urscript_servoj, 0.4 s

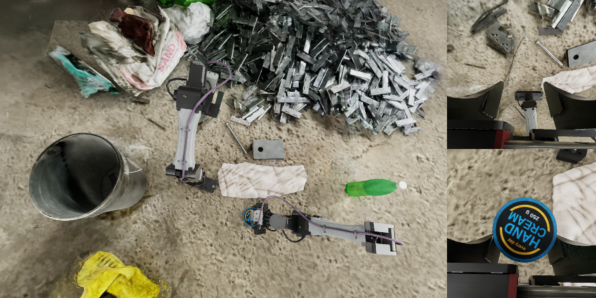R joints 103 68 20 11 -1 0, -71 -13 63, -20 78 -60, 97 24 -1, 83. L joints 12 84 110 -87 6 10, 270 355 321, 47 -1 -88, 1 -100 1, 87. Camera -59 170 1058, 25 7 -97, 34 -94 2
servoj([1.7941, 1.1864, 0.3557, 0.1933, -0.0166, -0.0061]) # right
rq_move(12) # right
servoj([0.2053, 1.4729, 1.9147, -1.5271, 0.1045, 0.1763]) # left
rq_move(0) # left

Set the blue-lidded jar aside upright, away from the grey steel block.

servoj([1.8097, 1.2666, 0.2815, 0.4251, -0.0057, 0.0044]) # right
rq_move(132) # right
